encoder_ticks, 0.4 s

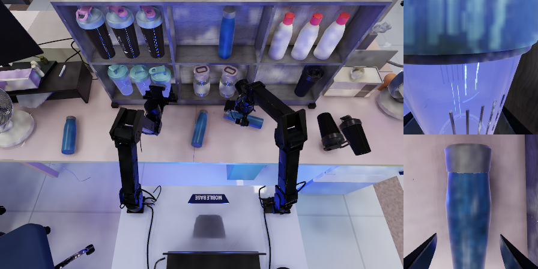R joints 19 120 98 -59 6 -56, 417 -179 53, 13 -5 -99, 95 -28 14, 75. L joints -9 124 56 71 -1 2, 550 222 122, 99 -13 1, -13 -99 -1, 74. Camera -162 25 952, 47 1 -88, 0 -100 -1
2263,3413,3162,1373,2115,1416,75,1950,3456,2683,2861,2031,2072,74

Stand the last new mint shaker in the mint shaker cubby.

2259,3427,3141,1411,2111,1414,74,1954,3489,2736,2837,2041,2070,34
